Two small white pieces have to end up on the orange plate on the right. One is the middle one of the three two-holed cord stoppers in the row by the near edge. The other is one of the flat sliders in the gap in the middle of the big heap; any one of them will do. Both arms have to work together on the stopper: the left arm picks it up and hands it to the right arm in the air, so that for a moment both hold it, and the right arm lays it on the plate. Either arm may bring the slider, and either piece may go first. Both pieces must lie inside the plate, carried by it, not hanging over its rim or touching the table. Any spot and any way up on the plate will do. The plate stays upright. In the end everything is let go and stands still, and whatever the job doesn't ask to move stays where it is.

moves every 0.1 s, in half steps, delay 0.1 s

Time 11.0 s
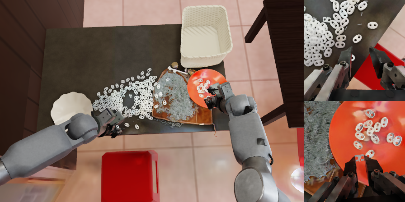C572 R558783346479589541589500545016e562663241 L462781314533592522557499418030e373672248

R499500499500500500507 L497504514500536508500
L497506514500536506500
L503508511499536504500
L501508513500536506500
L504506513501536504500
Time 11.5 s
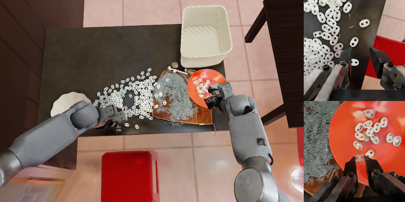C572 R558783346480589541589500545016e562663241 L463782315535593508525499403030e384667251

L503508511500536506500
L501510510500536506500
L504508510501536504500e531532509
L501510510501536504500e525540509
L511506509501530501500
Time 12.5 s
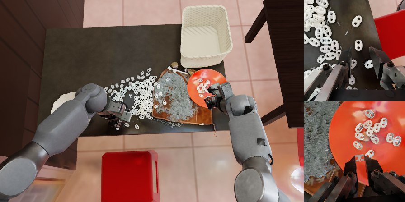C572 R558783346480589541589500545016e562663241 L465787317529595491472500404030e399677254

L506498500
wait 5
R499506501 L500506500
R497510503 L500512500
R496512504 L500514500500498500500
R494512506 L501514501
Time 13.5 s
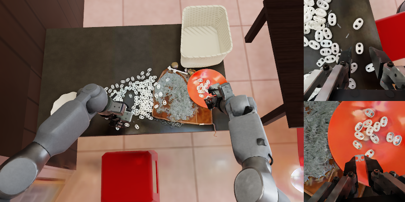C572 R558784346480589541589500545016e562664241 L466788318530595491473500404030e399680254

R493512507 L501516499500496500500e490526498
R494512506 L501516499e487528498
R491512505 L509512495
R491514505 L506512497
R491512505 L503510500
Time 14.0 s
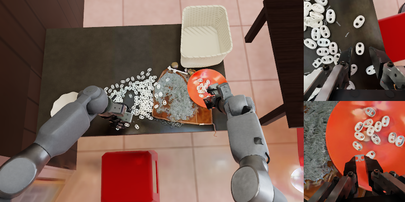C572 R557786347480589541589500545016e561666242 L465791318530595492475500403030e397684254

R493512504 L504508499
R493514507 L506506500e493518498
R493512504 L503504500e493520498
R494508503 L506502497
R494502503 L500504500
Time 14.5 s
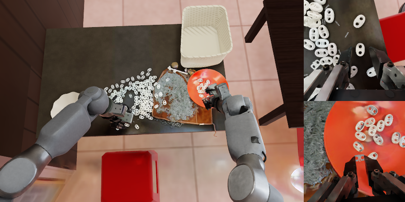C572 R557789348480589541589500545016e560668243 L466793318530595492475500403030e397687254

R494500503500498500514 L501506499
R494500503500498500508 L501508499
R496502501500498500505 L503506500
L503506500e496518499
L503506500e494520497
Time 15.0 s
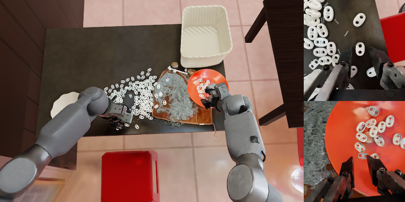C572 R556789348479589541589500545025e560669244 L465794318529595492475500403030e397688254

L506508497
L500500500
hold
hold
hold
L500502500500500500480
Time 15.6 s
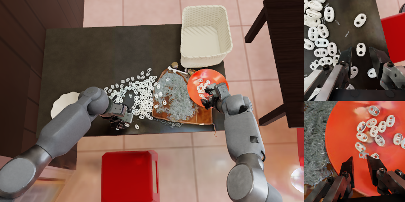C572 R556789348479589541589500546025e560669244 L466794318530595492475500403030e396690254

L500502500500500500480
L500502500500500500485
L501502499500500500495
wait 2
R501482499 L501492501
R501464496 L500482503500500500506
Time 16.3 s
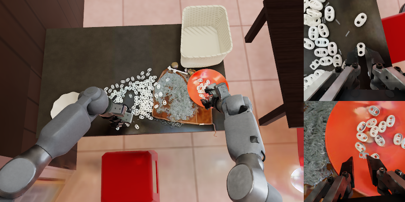C572 R556789348479589541589500546025e560668243 L465794318530595492475500403014e396690254

R499442490507490510500 L501470504499494499500
R499434484512482516500 L504464507497486497500
R493440473514480520511 L506466506494476494500
R474442467514478520511 L508468503492470494500e470506495
R479462473510486513509e540492461 L504478501494480497500e479510495
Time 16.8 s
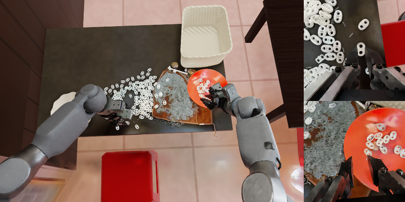C572 R552775345463582544581505558030e567662237 L466788319532594493488497401014e394688254

R469474471510486516500e540502464 L513478499494480494500
R448476464512482521500 L513478499493472493500
R462484470510486516500 L508480500494480494500
R460488470510484516500 L510480499494480494500
R447486465512480519500 L516478499493472496500
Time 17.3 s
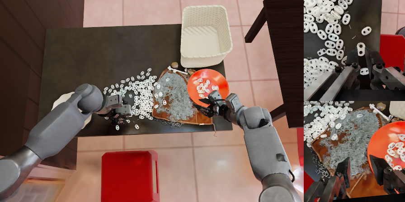C572 R541768337444570544569509572036e575663229 L468782319538592496510491401014e388689253

R461496465508486514500 L510482499494480497500
R460498464510484516500e523522481 L516482496494482494500
R447492462512480519500 L517480497493472493500
R461498468508486514500 L513484499494478494500e492474500
R460496467508484514500 L510486499496482499500
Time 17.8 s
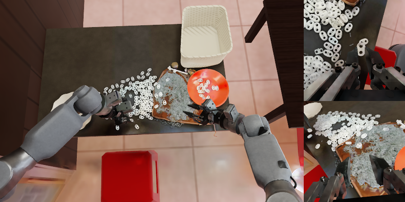C572 R529767329429558540555510583036e579667226 L472778319543590499531484406014e385686252

R447490462512480519500 L511484500493474498500
R461498468510486516500 L506488497496482501500
R460498467508484514500e509532495 L503492497497482503500
R448492464512480519500 L516490496494474497500
R459494475510486516500 L510492496496482499500
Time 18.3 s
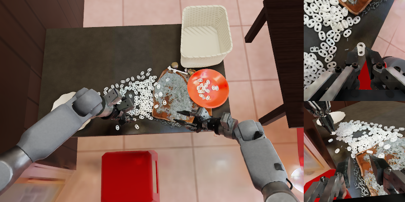C572 R518764321416544533540507592036e580673226 L475775319546589503549478416014e387675252

R459502478508486514500 L513492493493482498500e513464499
R444496476512480519500 L517490495492474497500e513464499
R452502479508484514500 L513492496497482500500
R458508488508486511500e491548508 L514494495496478499500
R452504493510484513500e486560511 L521490493492470494500
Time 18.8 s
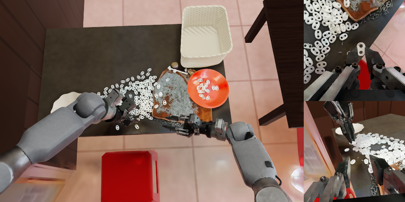C572 R505763314407529521523502597036e577682230 L479773319547588509566472430014e388668252

R452506502507490513500 L528486489490468493500e500484497
R460508508504496507500 L530488491490468493500e504482499
R480506502 L526490492492468497500
R493500501 L527490491492466497500
Re510514487 L531486489492470494500
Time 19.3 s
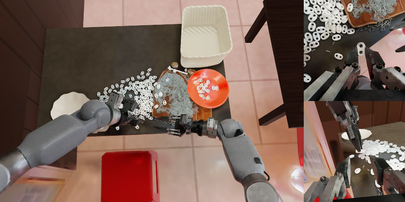C572 R497765314404522517517500598036e575689232 L486770318547586517583463458014e387667252

Re512518486 L527486491494476494500
R504494504 L521488493496482496500e484528501
L513492493497492497500e482536501
L514494495496490496500
L513494496494484497500
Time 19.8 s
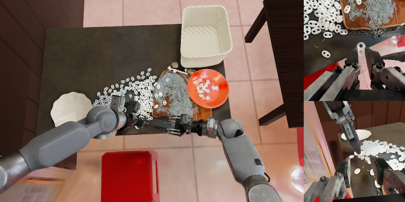C572 R497764314404522517518500598036e576691230 L489768317547586521587459472014e386671252

L517492495496486496500e489534500
Re507518487 L519492493497488497500e486548500
Re507518487 L516494493494488494500
R500496503 L513492496497494494500
L503496500e496512499
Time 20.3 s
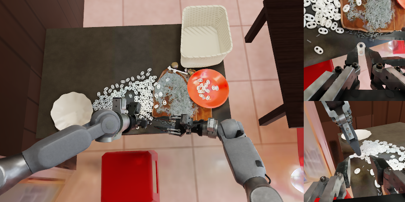C572 R498764314404522517518500598036e577693229 L493767316547585523588456483014e384677252

Le496510499
hold
hold
hold
hold
